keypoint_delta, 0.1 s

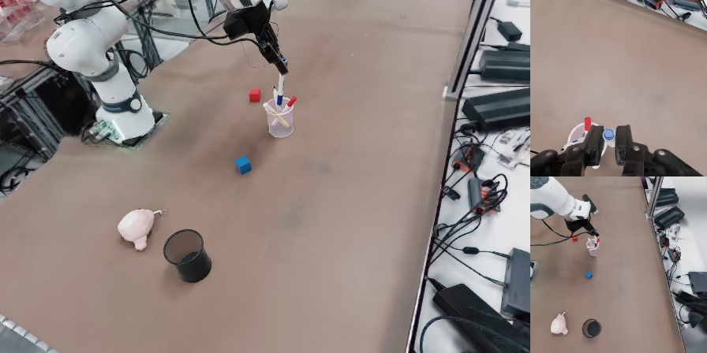R -10 480 817, 40 92 2, 3 1 -100, 12. Camera 751, -8 74 67, 99 11 0

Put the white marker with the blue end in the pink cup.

R496496523511495490512495515
